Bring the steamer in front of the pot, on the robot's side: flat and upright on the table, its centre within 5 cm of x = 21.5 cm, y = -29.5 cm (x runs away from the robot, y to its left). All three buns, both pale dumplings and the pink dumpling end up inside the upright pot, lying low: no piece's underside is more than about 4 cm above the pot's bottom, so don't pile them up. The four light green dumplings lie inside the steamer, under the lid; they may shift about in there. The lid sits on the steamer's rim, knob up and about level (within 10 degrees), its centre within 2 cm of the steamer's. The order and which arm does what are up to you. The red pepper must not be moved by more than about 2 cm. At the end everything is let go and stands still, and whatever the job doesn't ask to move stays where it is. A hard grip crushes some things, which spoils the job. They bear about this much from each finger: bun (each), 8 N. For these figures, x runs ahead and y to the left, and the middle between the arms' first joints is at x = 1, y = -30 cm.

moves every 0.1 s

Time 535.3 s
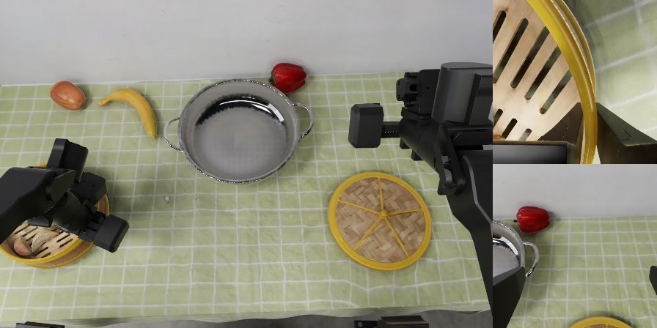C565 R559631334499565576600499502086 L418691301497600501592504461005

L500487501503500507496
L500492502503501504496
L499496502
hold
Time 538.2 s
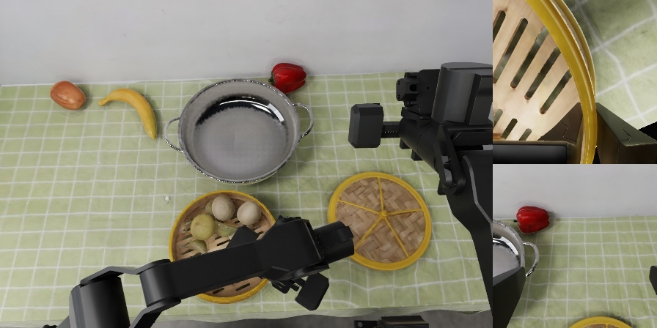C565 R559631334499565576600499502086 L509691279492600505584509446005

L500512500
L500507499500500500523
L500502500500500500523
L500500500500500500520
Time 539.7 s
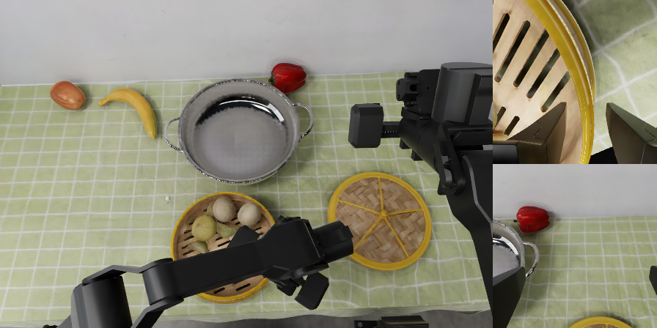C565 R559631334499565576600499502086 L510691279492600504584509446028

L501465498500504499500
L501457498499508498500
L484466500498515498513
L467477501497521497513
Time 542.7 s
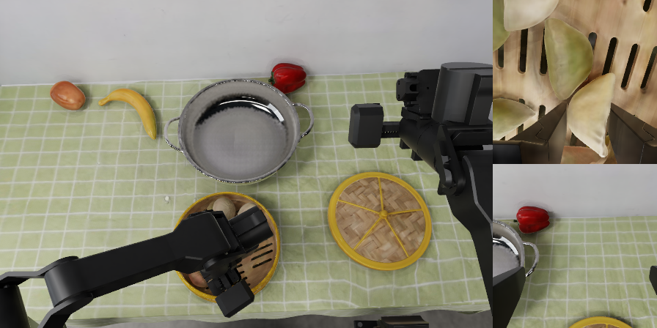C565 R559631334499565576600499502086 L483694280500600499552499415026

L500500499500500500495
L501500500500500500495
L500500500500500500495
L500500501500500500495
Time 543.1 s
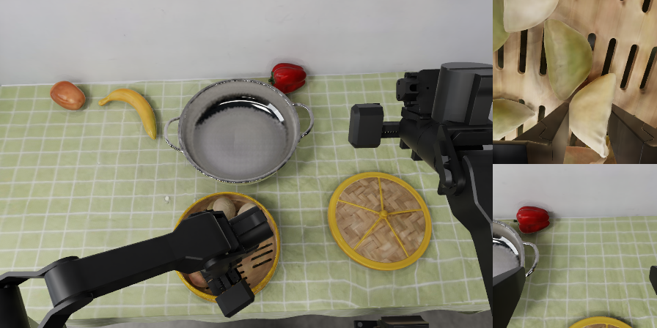C565 R559631334499565576600499502086 L483694280500600499552499415023

L500500500500500500495
L500489499500500500508
L499477500
L500464500
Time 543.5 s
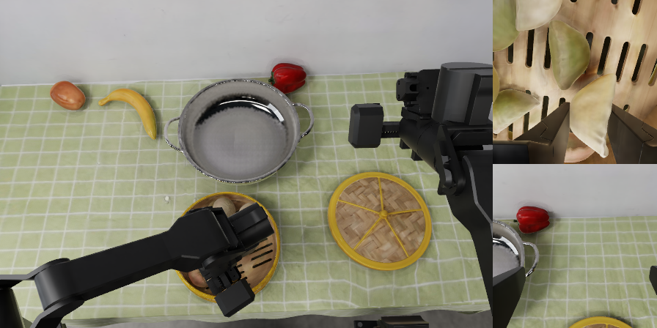C565 R559631334499565576600499502086 L483688280500600499552499415023

L500457500
L500459500
L499466500
L500482500
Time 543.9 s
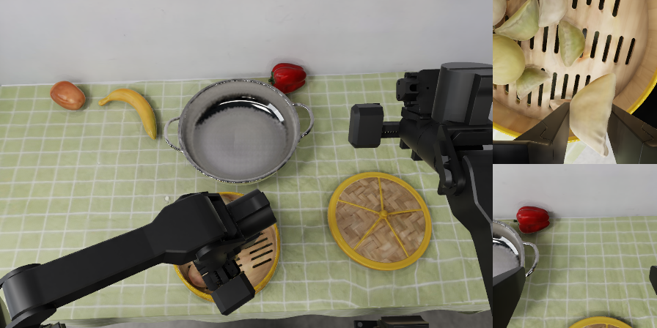C565 R559631334499565576600499502086 L483674280500600499552499415023

L501494500
L500500500
hold
L501498513502500499500
L501497525503500498500
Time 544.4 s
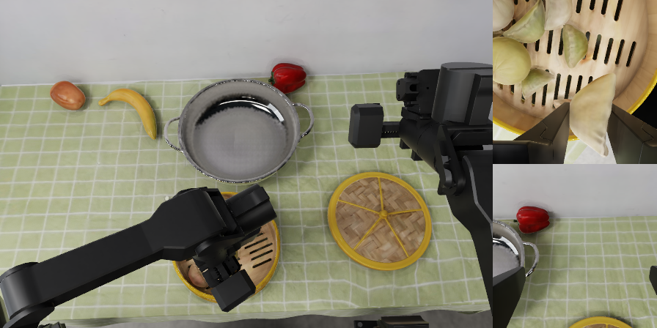C565 R559631334499565576600499502086 L483673283501600500553500415023

L501497542505499497500
L502498551507498496500
L502498558508498495500
L502498559508499495500
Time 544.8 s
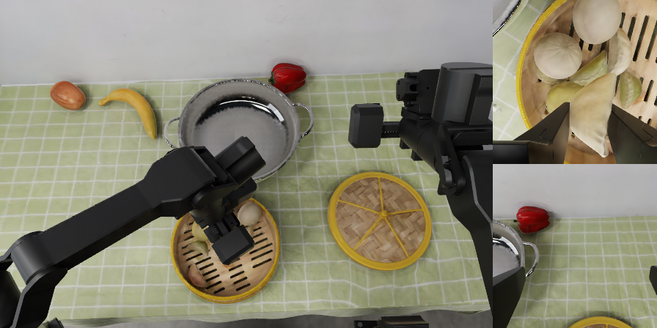C565 R559631334499565576600499502086 L484672304507599510555504416023

L502498560508498495500
L502498560507498495500
L502498559507498496500
L502498559508499496500
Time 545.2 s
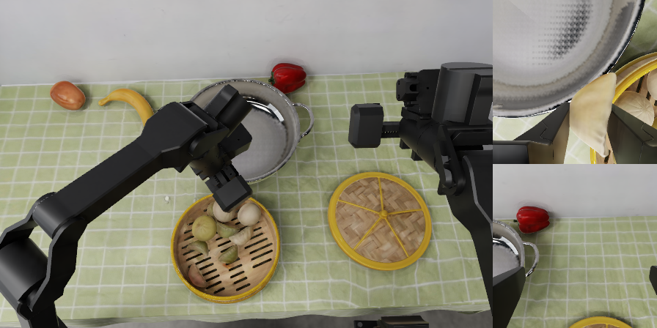C565 R559631334499565576600499502086 L485672328513597520558509419023

L501499560508498495500
L502498561508498495500
L502500560508499495500
L502501559508499495500
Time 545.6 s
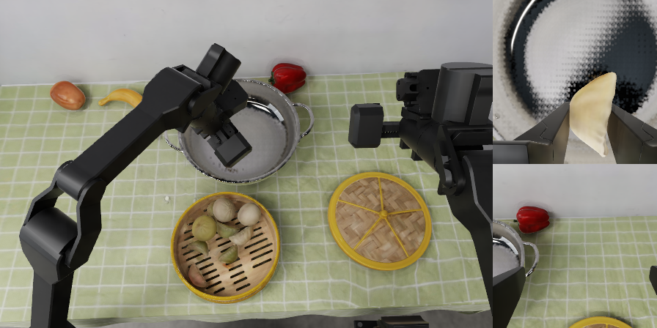C565 R559631334499565576600499502086 L485672352518593531560514421023

L504512555509498494500
L504523552509498494500
L504538538505499496500
L503545526
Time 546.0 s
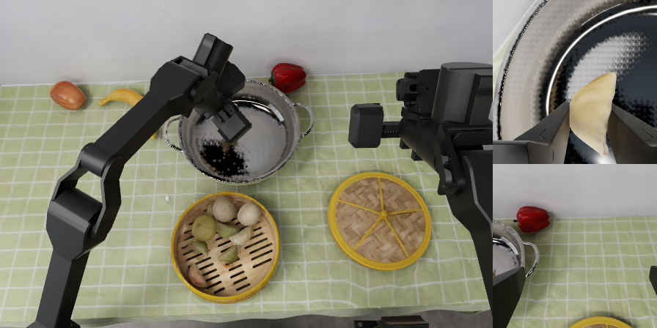C565 R559631334499565576600499502086 L486683370523589540563517424023

L503541513
L503534507
L502522503
L502517502
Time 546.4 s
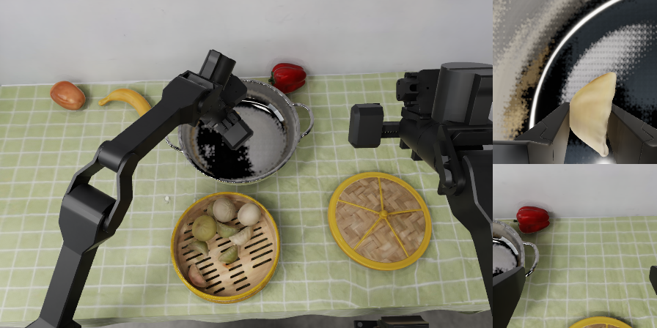C565 R559631334499565576600499502086 L487696373523589539563517424023

L501508501501500500514
L501503500501500500514
L500500500501500500508
hold
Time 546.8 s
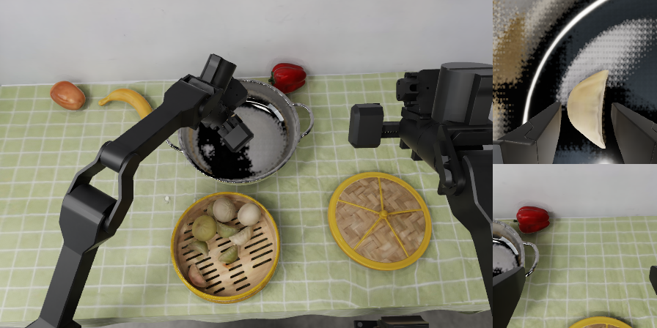C565 R559631334499565576600499502086 L487697373524589540563517424035

hold
hold
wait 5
L499488499
L498478497
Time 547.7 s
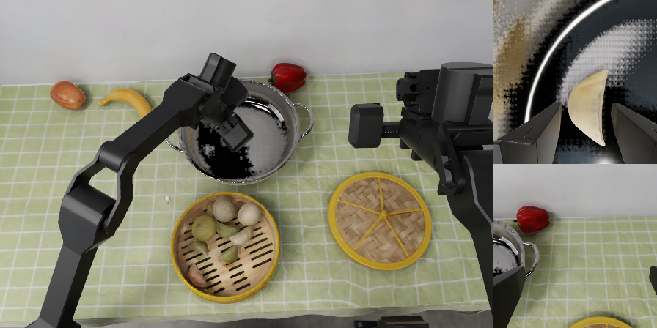C565 R559631334499565576600499502086 L487695372524589540563517424035

L497461494
L497454489
L495456476495501503530
L495461464490501505530
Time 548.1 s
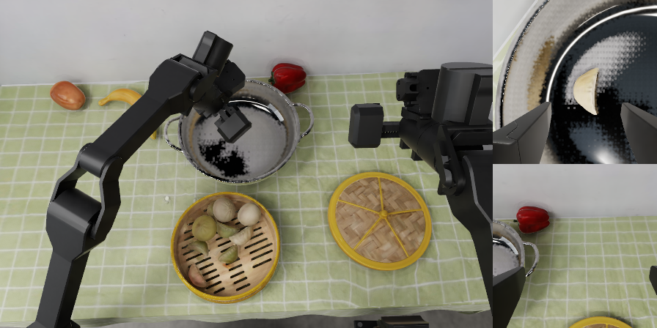C565 R559631334499565576600499502086 L486677366522590536562516423059

L495476452488502506516
L493489447488502506500
L494497445490502506500
L494501443490501506500
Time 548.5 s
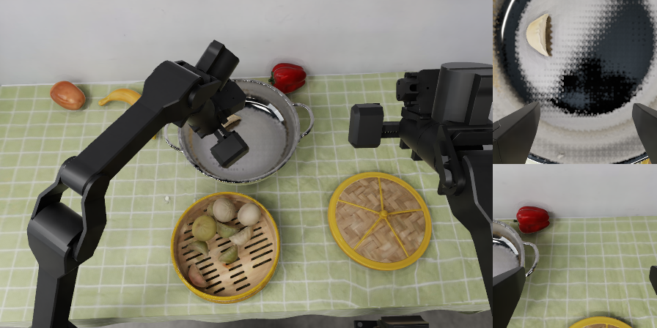C565 R559631334499565576600499502086 L483673345515597521559509419065

L494502443490501505500
L494502444490501505500
L494502444490501506500
L494502443490501506500
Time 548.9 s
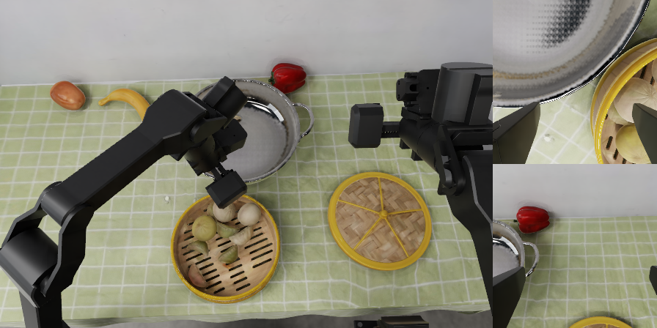C565 R559631334499565576600499502086 L481673322507599508557503418065

L494502443490501505500
L494503443490501505500
L494504443490502505500
L494505445491502505500
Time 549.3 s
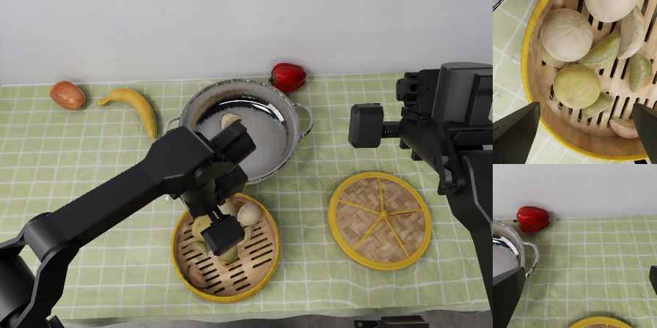C565 R559631334499565576600499502086 L479674299500600494555495417065

L495505452492501504500
L495506458492500504500
L496505468494500503500
L498504475496501503500
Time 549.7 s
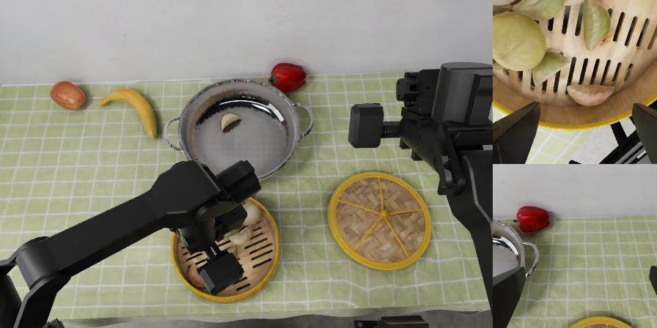C565 R559631334499565576600499502086 L477676284495599485555490417065

L499502487
L500500495
hold
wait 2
L497510498
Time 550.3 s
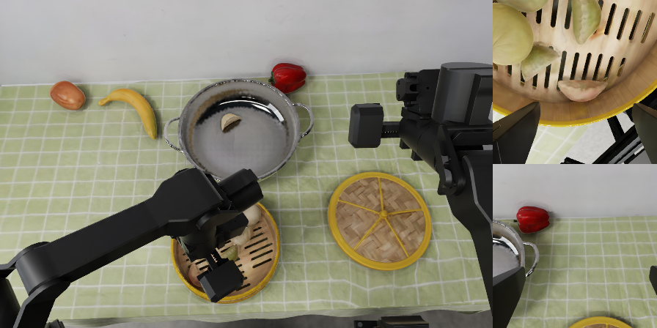C565 R559631334499565576600499502086 L477676281494599484555490417065

L495519496499499500500
L495528494
L497533493
L498528495
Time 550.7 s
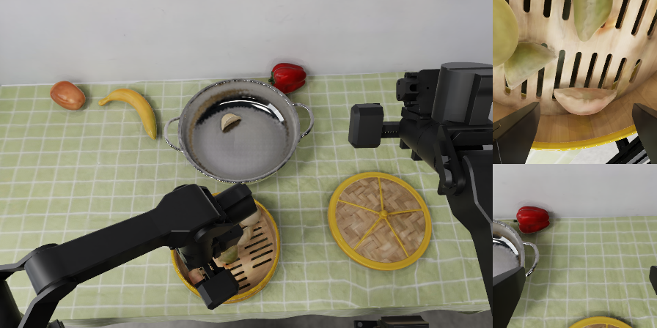C565 R559631334499565576600499502086 L475687279494599484555489417065

L499521497
L499515497
L500512498
L500507499500500500495
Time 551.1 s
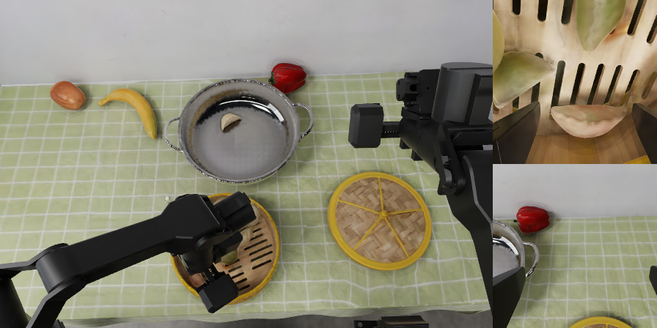C565 R559631334499565576600499502086 L475693279495599484555490417063

L500503499500500500495
L500501500500499500495
L500500500500500500495
L499500500500500500495
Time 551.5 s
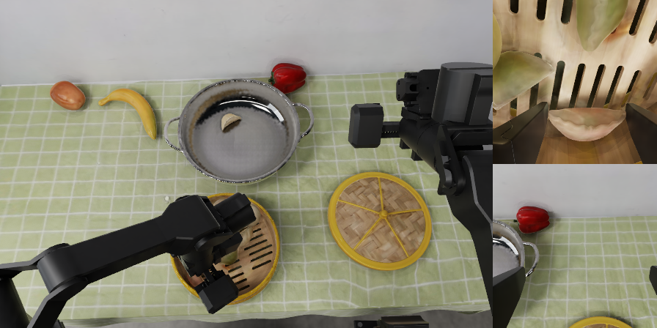C565 R559631334499565576600499502086 L474693278494599484556489418054

L500500500500500500495
L500500500500500500495
L500500500500500500495
L500489501500500500508
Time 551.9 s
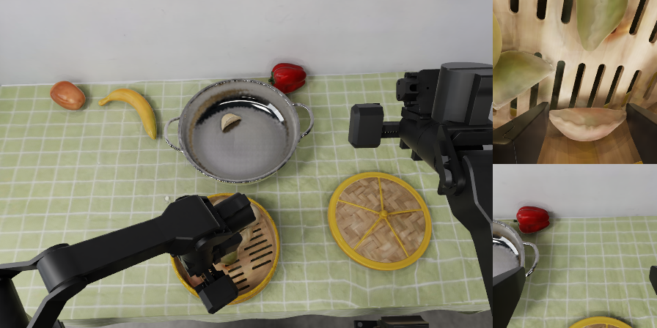C565 R559631334499565576600499502086 L475693278495599484556489418052

L501478503
L502465504
L501460505
L501462505
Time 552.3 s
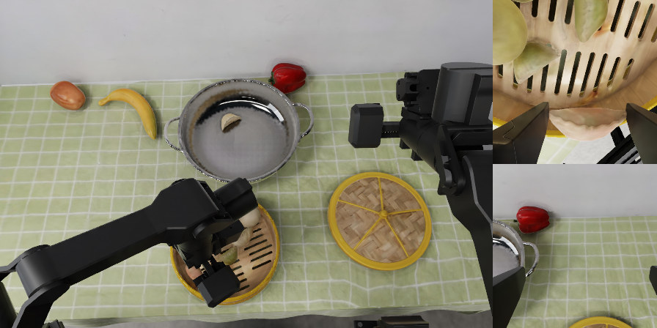C565 R559631334499565576600499502086 L475679280495599484556489418052

L501467504
L501482503
L500494501
hold
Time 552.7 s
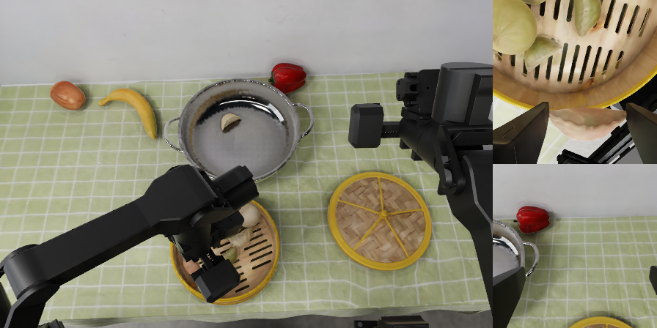C565 R559631334499565576600499502086 L475673281495598483556489418052

hold
hold
L505498512502497498500
L511496524504494496500
L518496539506490494500
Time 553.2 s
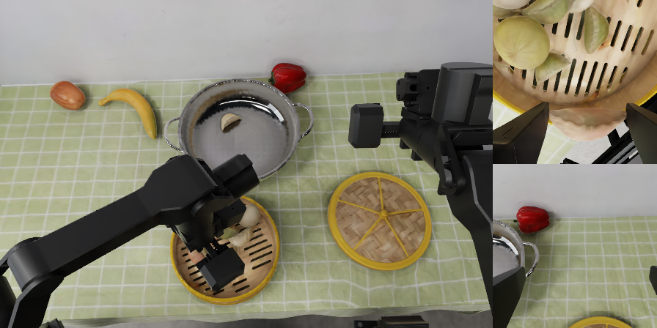C565 R559631334499565576600499502086 L479672287499599487560490420052

L522498547507488493500
L524498553508487491500
L525499555509486491500
L525499556509486491500
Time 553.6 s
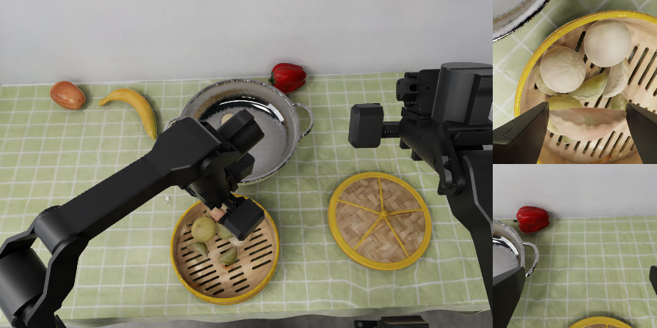C565 R559631334499565576600499502086 L488672309512599499572491432052

L525499556509486491500
L525498555508486491500
L525498556508486491500
L525499556509486491500
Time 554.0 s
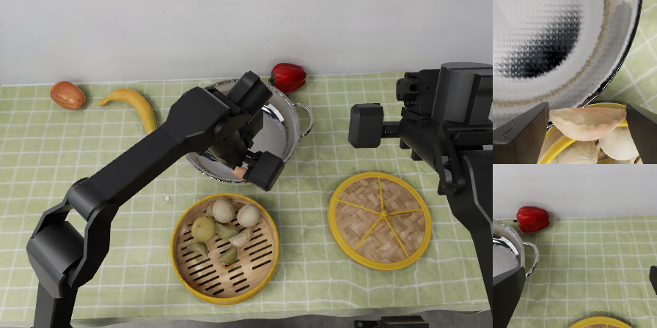C565 R559631334499565576600499502086 L498672331523596514583488446052

L525499556509485491500
L524508553509484490500
L523517550510484489500
L519534539507489492500
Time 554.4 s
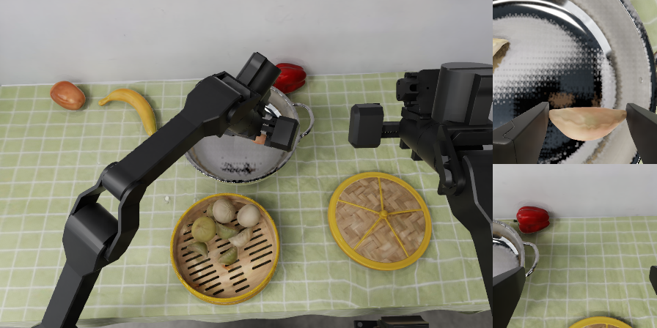C565 R559631334499565576600499502086 L507677352530590531591483462052

L516543529504493496500
L509541515501497499500
L506534507
L503523504
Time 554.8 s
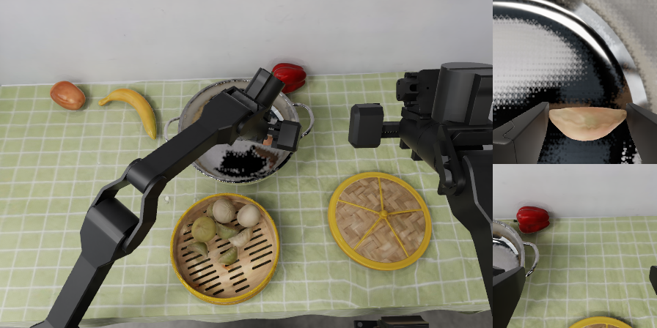C565 R559631334499565576600499502086 L510692358530589535592482466052

L501518503
L500509501500500500514
L500503500500500500514
L500501500500500500507
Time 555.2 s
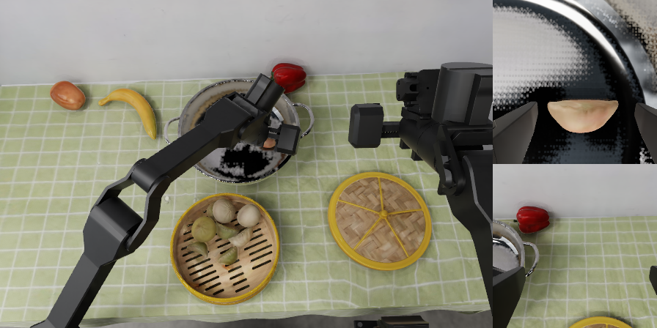C565 R559631334499565576600499502086 L511696358530589535592482466066

hold
hold
hold
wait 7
L499487498
